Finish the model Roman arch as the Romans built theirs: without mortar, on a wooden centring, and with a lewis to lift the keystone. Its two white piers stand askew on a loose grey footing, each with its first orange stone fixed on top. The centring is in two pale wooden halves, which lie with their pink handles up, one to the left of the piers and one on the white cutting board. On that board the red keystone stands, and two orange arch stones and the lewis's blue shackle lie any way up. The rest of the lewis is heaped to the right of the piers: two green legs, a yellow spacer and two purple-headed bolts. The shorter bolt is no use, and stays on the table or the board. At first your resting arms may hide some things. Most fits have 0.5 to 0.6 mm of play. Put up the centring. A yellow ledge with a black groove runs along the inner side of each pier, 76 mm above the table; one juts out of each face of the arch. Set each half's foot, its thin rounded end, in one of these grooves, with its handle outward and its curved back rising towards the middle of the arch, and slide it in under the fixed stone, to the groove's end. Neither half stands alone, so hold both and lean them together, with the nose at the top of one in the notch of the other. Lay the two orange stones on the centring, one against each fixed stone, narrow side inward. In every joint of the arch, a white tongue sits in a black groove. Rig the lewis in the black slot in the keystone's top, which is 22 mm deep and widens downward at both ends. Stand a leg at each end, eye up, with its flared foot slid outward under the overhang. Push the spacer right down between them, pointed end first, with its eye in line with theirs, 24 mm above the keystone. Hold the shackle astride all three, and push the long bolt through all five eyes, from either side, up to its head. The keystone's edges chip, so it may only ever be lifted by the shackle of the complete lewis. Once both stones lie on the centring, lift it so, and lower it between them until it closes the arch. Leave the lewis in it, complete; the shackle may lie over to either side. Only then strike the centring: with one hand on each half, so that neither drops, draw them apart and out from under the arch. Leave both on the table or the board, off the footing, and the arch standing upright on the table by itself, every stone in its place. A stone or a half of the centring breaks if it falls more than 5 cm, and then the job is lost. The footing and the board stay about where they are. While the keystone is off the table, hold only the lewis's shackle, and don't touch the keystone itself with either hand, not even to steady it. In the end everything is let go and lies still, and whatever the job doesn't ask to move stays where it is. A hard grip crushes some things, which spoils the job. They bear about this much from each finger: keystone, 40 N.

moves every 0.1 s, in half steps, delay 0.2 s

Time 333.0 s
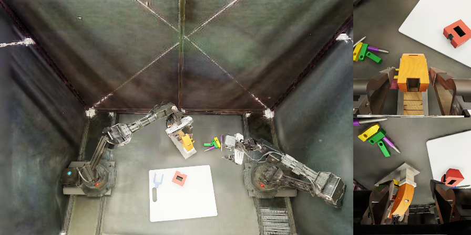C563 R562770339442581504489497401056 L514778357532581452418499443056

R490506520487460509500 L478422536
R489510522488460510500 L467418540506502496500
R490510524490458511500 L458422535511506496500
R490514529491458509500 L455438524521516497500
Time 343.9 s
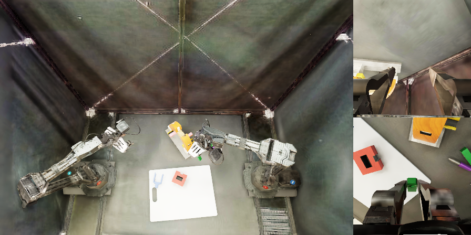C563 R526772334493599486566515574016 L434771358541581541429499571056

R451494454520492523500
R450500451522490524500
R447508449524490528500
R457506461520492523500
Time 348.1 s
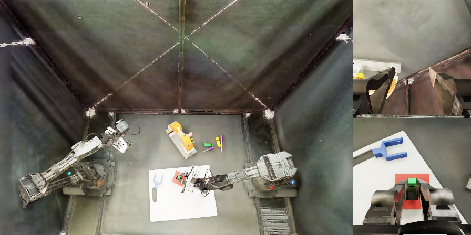C563 R504791310441576527541500591016 L434771358541581541429499571056

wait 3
R490500502
R483502503
R485502504
R486500506
R488504507
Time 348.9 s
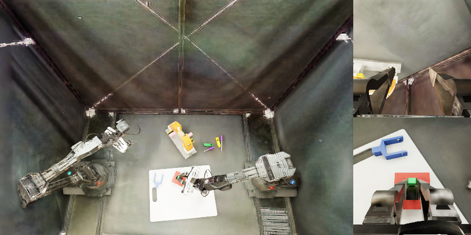C563 R503793310442577527541499591016 L434771358541581541429499571056

R488504507
R489506508
R488506510
R491506509
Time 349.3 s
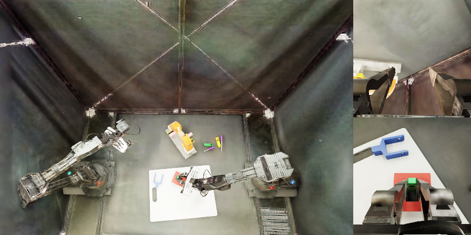C563 R502795310442577526540499592016 L434771358541581541429499571056

R492502507
R495502506
R495502506
R496502507
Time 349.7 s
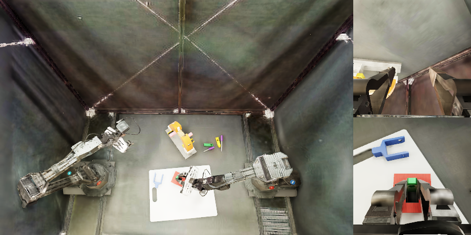C563 R502795310441576526540499592016 L434771358541581541429499571056

R496502507
R496502507
R499504506
R499502506
R502502505
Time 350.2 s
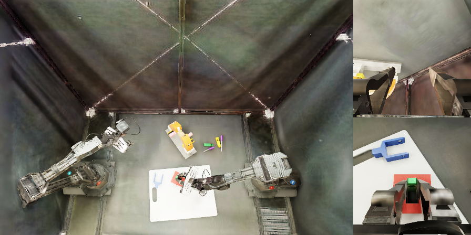C563 R501795310441576526540500592016 L434771358541581541429499571056

R502502505
hold
R500500504
R500502504
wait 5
R503502504
hold
hold
R501502503501502498514
R501500503500502500507
R500496500
R498494495
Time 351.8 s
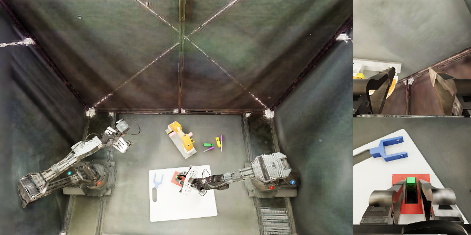C563 R501796311442577527542499591025 L434771358541581541429499571056

R499492493
R499494493
R500494496
R499494497500498500506
R500494496500500500506
R499496497
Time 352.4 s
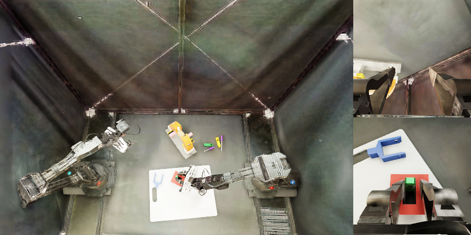C563 R501796311442577527542500591025 L434771358541581541429499571056

R499496497
R497498496
hold
R496496498499500502507
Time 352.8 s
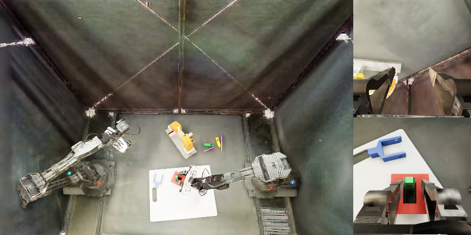C563 R501796311442577527542499591028 L434771358541581541429499571056

R498498499500500500507
hold
hold
hold
hold
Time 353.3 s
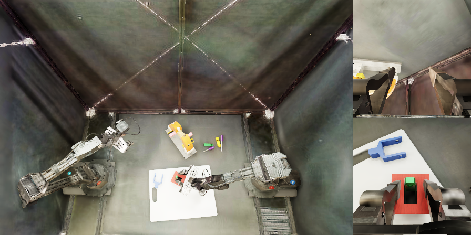C563 R501795311442577527542500591035 L434771358541581541429499571056

R513484497
R523472494499500502500
R533464487
R540468486
R530476493493514501500
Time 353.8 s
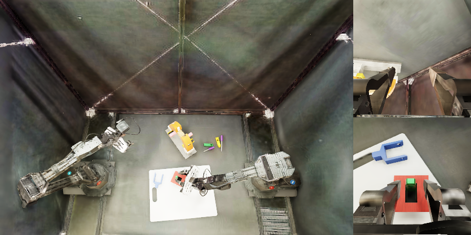C563 R503790310440575527542501591035 L434771358541581541429499571056

R521486497484528501500
R520498505479538501500
R516496508478542505500
R522500513478542505500
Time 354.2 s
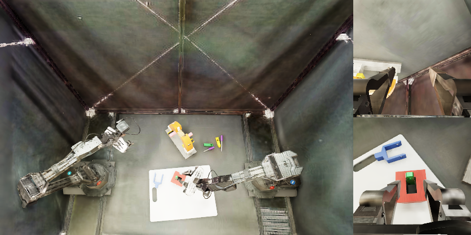C563 R507786309443577529553508584035 L434771358541581541429499571056

R529506519479542503500
R529504523479540503500
R532508529478542500500
R536510536478542500500
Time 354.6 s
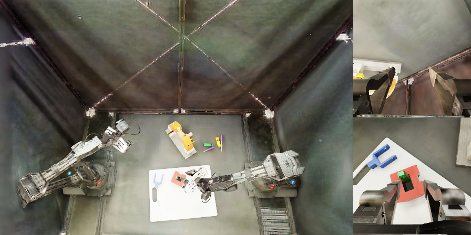C563 R510785311447579532570519569035 L434771358541581541429499571056

R538510541477544502500
R539514544479544503500
R540516546479546501500
R541516547478544500500
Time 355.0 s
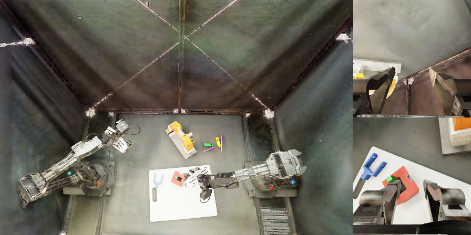C563 R516784316453582533584530544035 L434771358541581541429499571056

R543516548477544502500
R544516551477544502500
R544518551477546502500
R544518551477546502500
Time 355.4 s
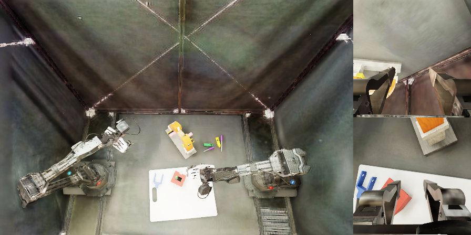C563 R521785323459585533591536521035 L434771358541581541429499571056

R547520550477544502500
R547522550477544502500
R547524550477544502500
R544522551477546502500
